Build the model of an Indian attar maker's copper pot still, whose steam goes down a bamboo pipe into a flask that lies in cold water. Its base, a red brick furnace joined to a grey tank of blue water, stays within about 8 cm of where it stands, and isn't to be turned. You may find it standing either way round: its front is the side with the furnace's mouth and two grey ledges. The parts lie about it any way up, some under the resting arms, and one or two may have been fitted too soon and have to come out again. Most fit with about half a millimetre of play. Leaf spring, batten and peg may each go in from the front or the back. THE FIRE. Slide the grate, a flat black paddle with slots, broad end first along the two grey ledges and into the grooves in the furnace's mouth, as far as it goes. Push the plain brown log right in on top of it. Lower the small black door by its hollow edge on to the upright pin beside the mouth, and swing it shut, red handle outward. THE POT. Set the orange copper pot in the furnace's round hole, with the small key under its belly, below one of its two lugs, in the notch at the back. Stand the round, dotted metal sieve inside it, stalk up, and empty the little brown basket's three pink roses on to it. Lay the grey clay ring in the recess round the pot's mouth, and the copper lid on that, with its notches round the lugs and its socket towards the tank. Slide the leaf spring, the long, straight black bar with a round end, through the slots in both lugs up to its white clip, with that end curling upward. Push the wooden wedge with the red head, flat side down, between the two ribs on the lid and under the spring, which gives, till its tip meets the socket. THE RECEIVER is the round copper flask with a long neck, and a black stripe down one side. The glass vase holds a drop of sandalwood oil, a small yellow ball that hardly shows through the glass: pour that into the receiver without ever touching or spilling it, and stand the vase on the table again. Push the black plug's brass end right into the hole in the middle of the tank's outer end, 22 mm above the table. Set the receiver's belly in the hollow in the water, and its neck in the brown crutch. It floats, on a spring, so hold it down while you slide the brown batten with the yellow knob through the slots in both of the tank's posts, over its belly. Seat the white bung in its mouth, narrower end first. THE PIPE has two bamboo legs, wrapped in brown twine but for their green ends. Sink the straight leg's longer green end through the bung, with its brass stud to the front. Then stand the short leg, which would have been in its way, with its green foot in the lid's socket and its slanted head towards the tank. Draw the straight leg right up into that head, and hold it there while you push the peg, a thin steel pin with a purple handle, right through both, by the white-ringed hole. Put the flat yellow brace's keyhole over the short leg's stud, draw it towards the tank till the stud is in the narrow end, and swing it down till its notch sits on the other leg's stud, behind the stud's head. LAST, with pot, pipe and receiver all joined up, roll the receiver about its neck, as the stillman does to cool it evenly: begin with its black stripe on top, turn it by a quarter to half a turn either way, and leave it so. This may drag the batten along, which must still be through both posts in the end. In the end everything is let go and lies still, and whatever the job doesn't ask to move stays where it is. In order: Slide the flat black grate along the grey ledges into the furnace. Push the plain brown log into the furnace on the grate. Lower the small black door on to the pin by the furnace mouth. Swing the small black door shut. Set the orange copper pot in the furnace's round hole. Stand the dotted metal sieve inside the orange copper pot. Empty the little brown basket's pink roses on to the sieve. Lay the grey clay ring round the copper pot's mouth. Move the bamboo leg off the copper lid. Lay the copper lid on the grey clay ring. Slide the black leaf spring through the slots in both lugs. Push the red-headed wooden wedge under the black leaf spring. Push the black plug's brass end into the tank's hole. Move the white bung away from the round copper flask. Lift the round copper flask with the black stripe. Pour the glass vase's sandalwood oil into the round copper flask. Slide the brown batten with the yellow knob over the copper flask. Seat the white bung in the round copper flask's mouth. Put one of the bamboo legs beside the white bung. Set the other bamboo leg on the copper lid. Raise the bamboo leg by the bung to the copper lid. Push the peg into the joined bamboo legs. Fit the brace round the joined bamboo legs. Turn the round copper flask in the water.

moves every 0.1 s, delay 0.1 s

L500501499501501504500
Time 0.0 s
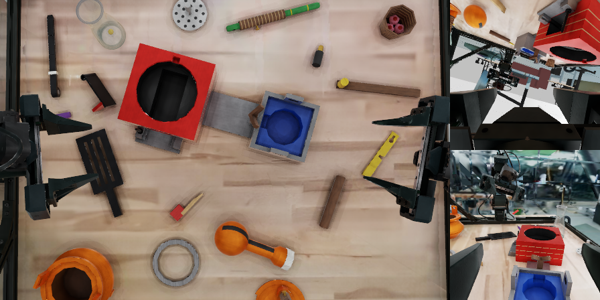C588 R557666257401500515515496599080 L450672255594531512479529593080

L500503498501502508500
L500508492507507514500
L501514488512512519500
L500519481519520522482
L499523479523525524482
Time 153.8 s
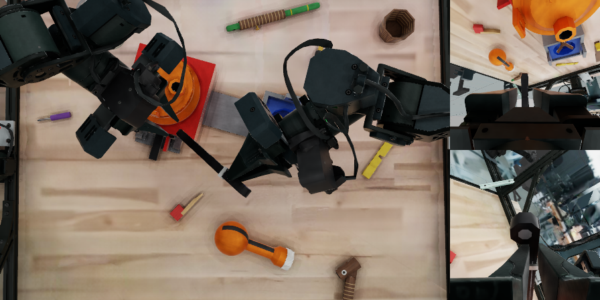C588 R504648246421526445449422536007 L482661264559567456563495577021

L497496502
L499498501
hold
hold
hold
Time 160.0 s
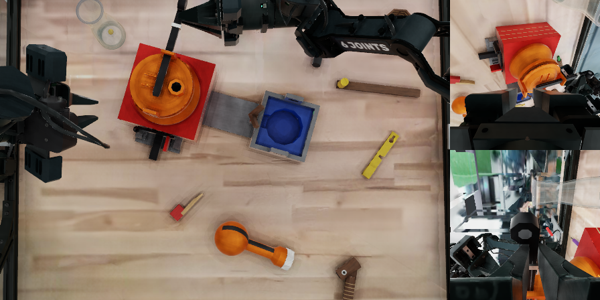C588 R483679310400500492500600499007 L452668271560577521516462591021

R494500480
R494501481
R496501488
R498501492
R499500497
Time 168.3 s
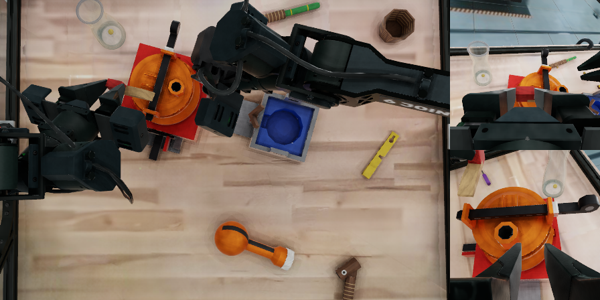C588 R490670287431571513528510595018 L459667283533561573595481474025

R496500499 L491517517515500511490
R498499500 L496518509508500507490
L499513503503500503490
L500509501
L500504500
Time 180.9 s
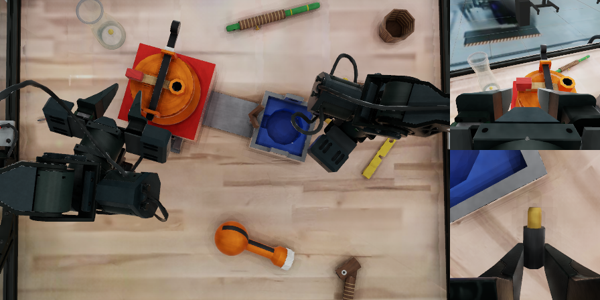C588 R556709267489599495561511578015 L464672280523551583596501473035

R497508488510473504490
R495508494507482503490
R492507497505487502490
R491505500503493501490
R493503500501497501490
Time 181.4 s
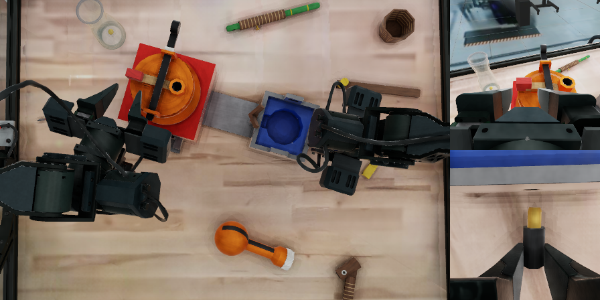C588 R554713262483599503528502596015 L464672280523551583596501473035

R497501500
hold
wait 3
R499499500
R499498501501499502490
R498498501501498503490
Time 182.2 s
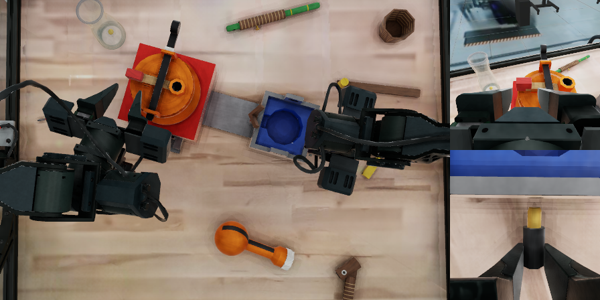C588 R553713263482598503526501596015 L464672280523551583596501473035

hold
R498499501
R495500501
R493500502
R493500502
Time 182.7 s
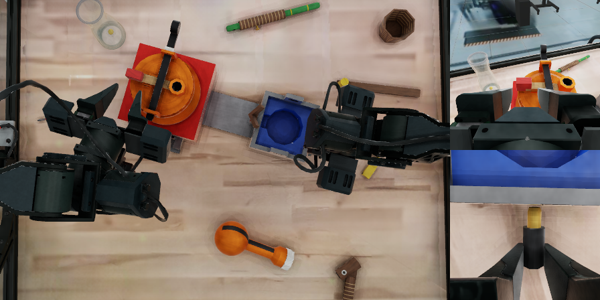C588 R551713263481598504525501597015 L464672280523551583596501473035

R492500502
R490499503
R491498502
R492498502
R495498501
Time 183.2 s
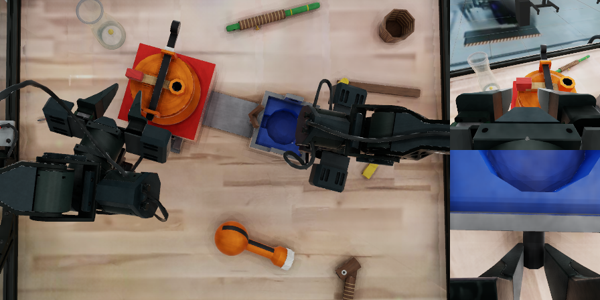C588 R548713264482598504525501597015 L464672280523551583596501473035

R497499501
R498499501
R498498501
R497498500
R498499500
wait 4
R499499500500500501514
R500500500500500501511
R499499500500500501509
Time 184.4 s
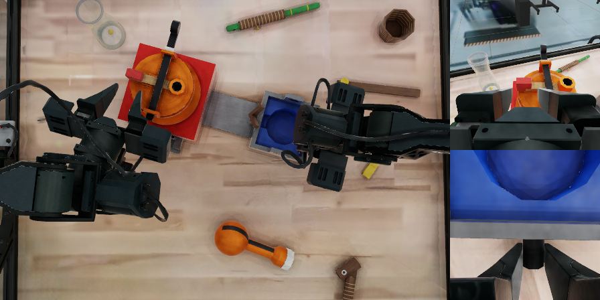C588 R547713264480598504525501597021 L464672280523551583596501473035

R503502500
R502501499
hold
R502495499
R503488500
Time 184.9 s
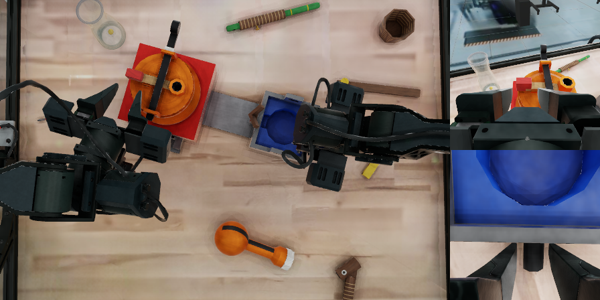C588 R547712264480598504525501597025 L464672280523551583596501473035

R504484499
R504482499
R502486500
R502492500
R501497500
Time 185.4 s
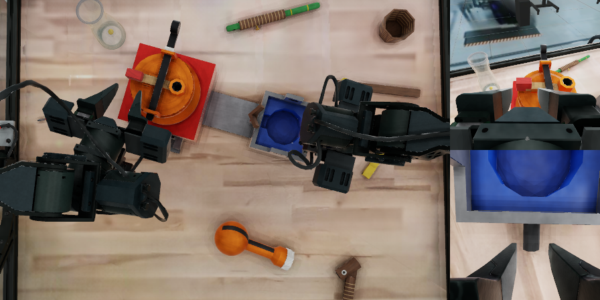C588 R548706264480598504525501597025 L464672280523551583596501473035

hold
hold
hold
R500494498
R501488497501500500500
R499485487505498501500
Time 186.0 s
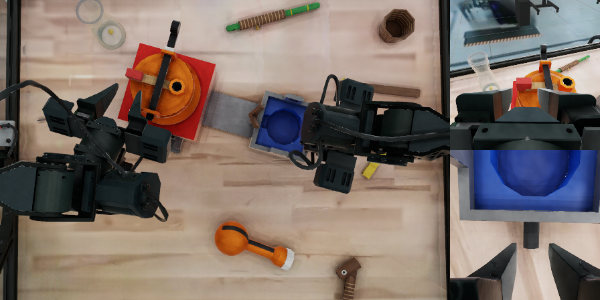C588 R549704264480598504525501597025 L464672280523551583596501473035

R498486478508497502500
R495493463512497506513
R491500451515496510513
R490505441515497516521
R490505437513498521514
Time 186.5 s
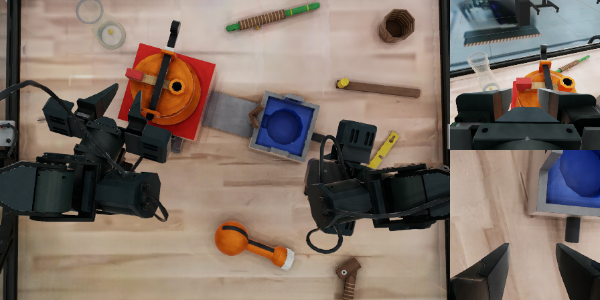C588 R546700246469593520519486597040 L464672280523551583596501473035

R491505435508499525515
R491503435504500527508
R493504440499502527505
R494503442496503527500
R494507455494504522500
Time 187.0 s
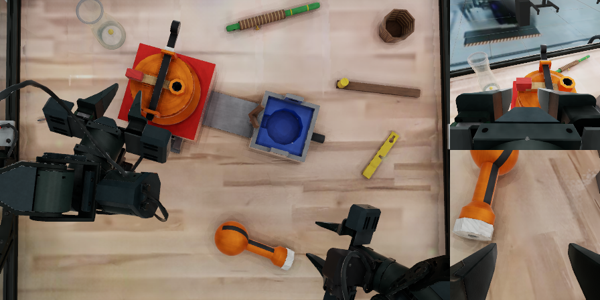C588 R543703214433569527526487596058 L464672280523551583596501473035

R492510467494505518500
R490513484497505511500
R489513493498505506500
R491509500499504502500
R495505501
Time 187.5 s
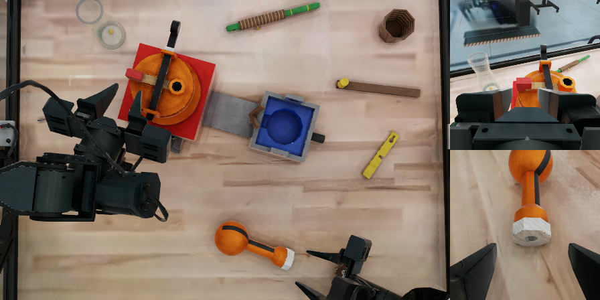C588 R539708203421554529534500594058 L464672280523551583596501473035

R498502501
hold
hold
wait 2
R495503502
R490506505
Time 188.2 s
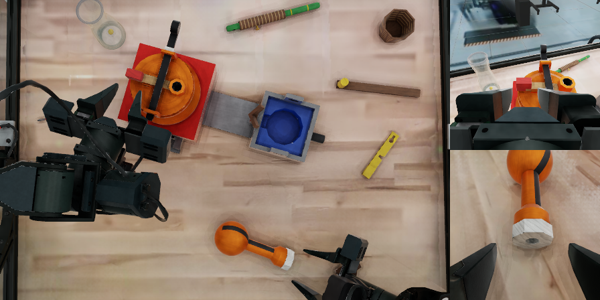C588 R538709203421554530536500593058 L464672280523551583596501473035

R487509506
R486510506
R490507504
R494504502
R498501500500500499460
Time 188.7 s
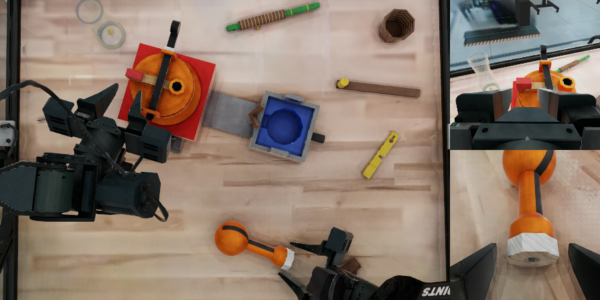C588 R532713206421554530536500593058 L464672280523551583596501473035

R499500500500500499460
R499499499499500500460
R500500500499500501464
R500500500500500500464
R500500500500500500464
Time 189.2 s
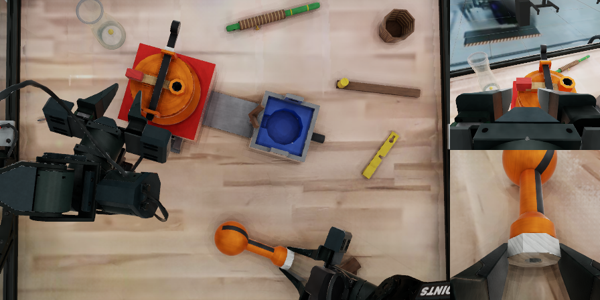C588 R532713206422555530536500593038 L464672280523551583596501473035

hold
hold
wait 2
R503500498
R507500497
R510499496
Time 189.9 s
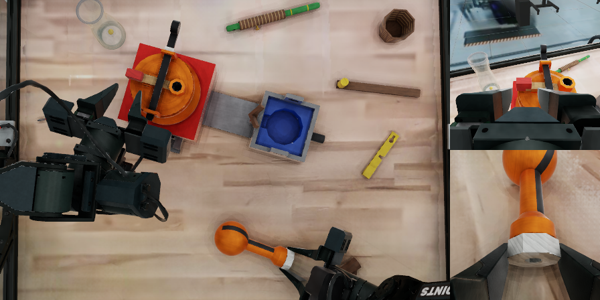C588 R532713206422555530536500593038 L464672280523551583596501473035

R511499495
R508500497
R505499498
R502499499
hold
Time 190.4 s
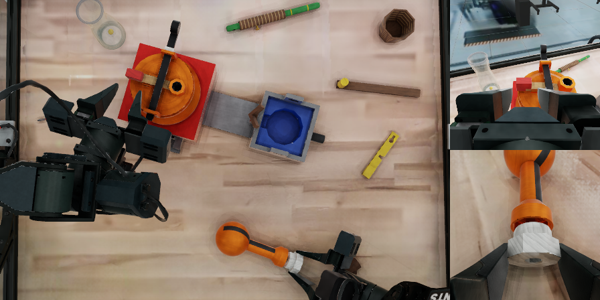C588 R536713204422555530536500593038 L464672280523551583596501473035

hold
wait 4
R502494499500499499490
R505489497
R511483499496498493490
R516480501493497487490
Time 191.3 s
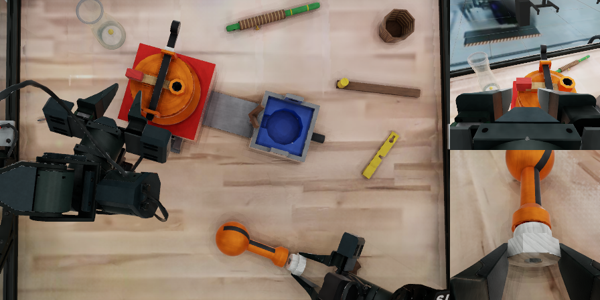C588 R538710204422556529535500594038 L464672280523551583596501473035

R517488509487501477490
R519497516484506470490
R522501521478513466490
R525502522475517464490
R526501519473521466490
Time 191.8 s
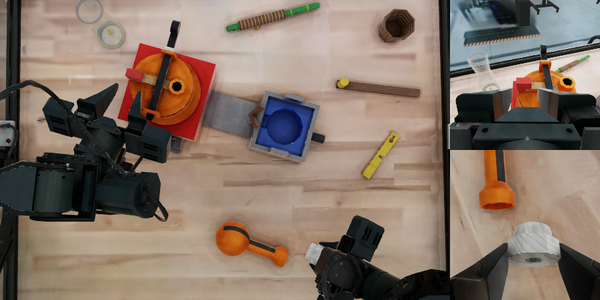C588 R547706210459590515547507588038 L464672280523551583596501473035

R525499517472523468490
R523497514471525471490
R521495512470527473490
R517494509471528477490
R515495508471528480490
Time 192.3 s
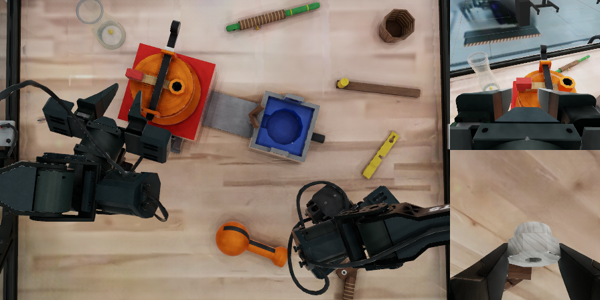C588 R559704220509594469587508549038 L464672280523551583596501473035

R510498506476524485490
R506501504480519488490
R503507502486513493490
R502513502490509496490
R502512500496504498490
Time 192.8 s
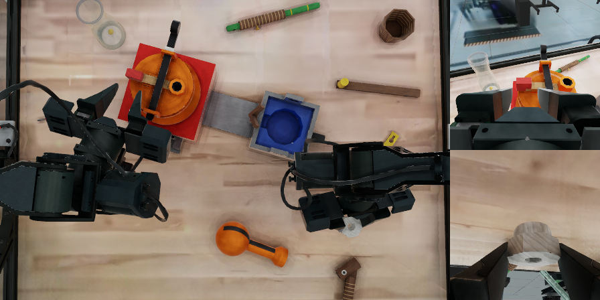C588 R561706222511579439598502520038 L464672280523551583596501473035

R501508500
R501504499
R501502500
hold
hold
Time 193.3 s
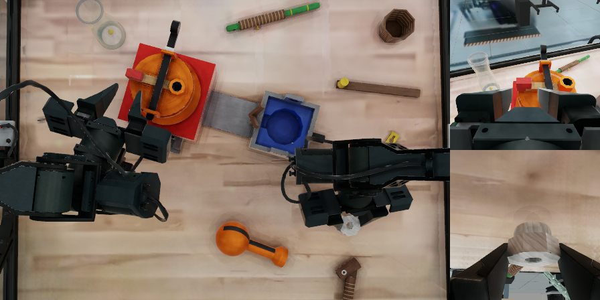C588 R562708222510577437598501517038 L464672280523551583596501473035

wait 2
R500505499
R500508500
R500511500
R500512500
R500510500
R500507500
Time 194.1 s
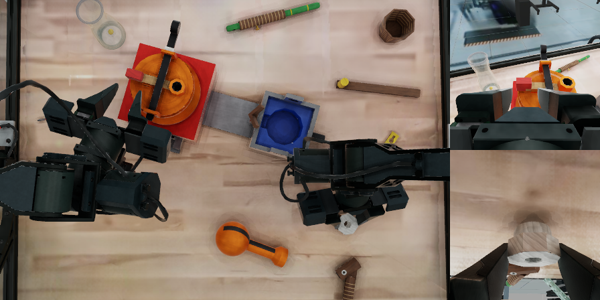C588 R561713222510577437598501517038 L464672280523551583596501473035

R500503500
hold
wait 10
R501501500499500499515
R501501500499500499515
R501501500500500500513
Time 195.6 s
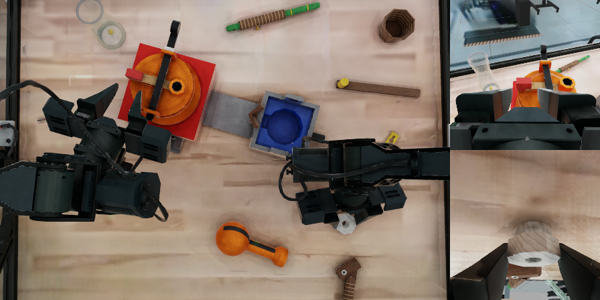C588 R561714222510577437599500517044 L464672280523551583596501473035

hold
hold
hold
hold
R500496503
R498490508
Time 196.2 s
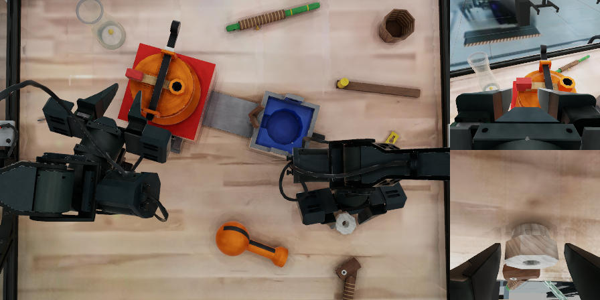C588 R561714222510577437599501517051 L464672280523551583596501473035

R498487511
R498486512
R499489508
R499493505
R500497502
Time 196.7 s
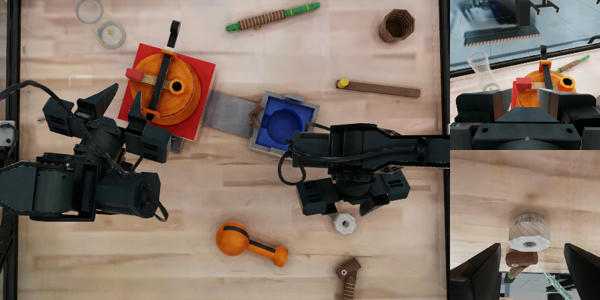C588 R561708226511577437599500517051 L464672280523551583596501473035

hold
hold
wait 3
R499494501
R498488503500502500500
R493471502501503501500
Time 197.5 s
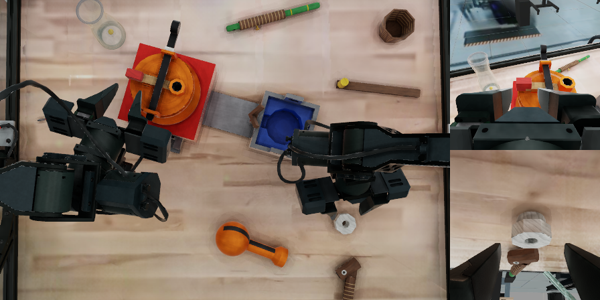C588 R560706227510577437599501517051 L464672280523551583596501473035

R490458500502504502500
R487442494502503504500
R486434490501502506500
R483435486500500509500
R481440484499498510500
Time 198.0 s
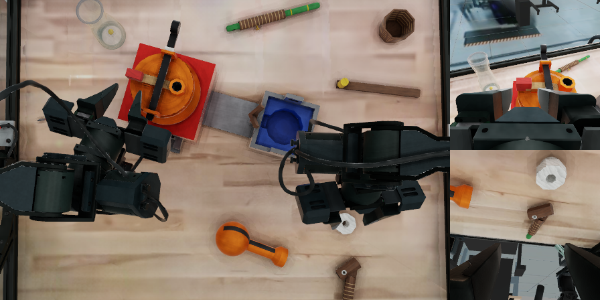C588 R554681225502579438599507513051 L464672280523551583596501473035

R472456484498495512495
R466469485497493513495
R455488487497489516495
R447498489497487518500
R444516493498484521500
